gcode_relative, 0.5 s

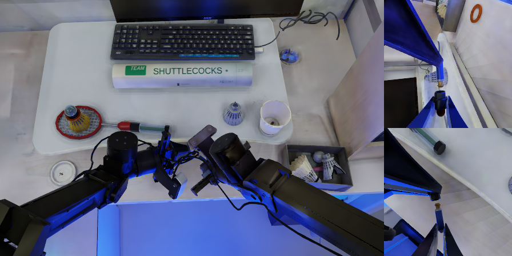R 297 -43 124, 48 37 -79, 61 -79 0, 8. L 333 1 118, 33 -89 -32, -27 23 -93, 15. Camera 14 5 909, 43 -2 -90, -5 -100 -1

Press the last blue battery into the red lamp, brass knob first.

T1 G91 G1 X0.0 Y0.0 Z0.0 A0.0 B0.0 C0.0 S0.0
T2 G91 G1 X-5.7 Y-7.8 Z-0.9 A-0.6 B0.4 C-1.2 S0.0
